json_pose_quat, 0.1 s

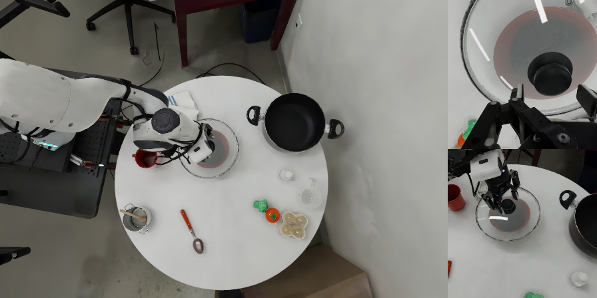R 626 29 117, 27 -1 -96, 4 100 0, 67. Camera 710 -95 1026, -3 14 -99, 98 17 -1
{"arm": {"position": [0.626, 0.029, 0.117], "rotation": [0.138, 0.019, 0.990, -0.001], "gripper": 0.067}}

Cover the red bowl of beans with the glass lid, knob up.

{"arm": {"position": [0.591, 0.031, 0.162], "rotation": [0.139, 0.018, 0.990, -0.004], "gripper": 0.066}}
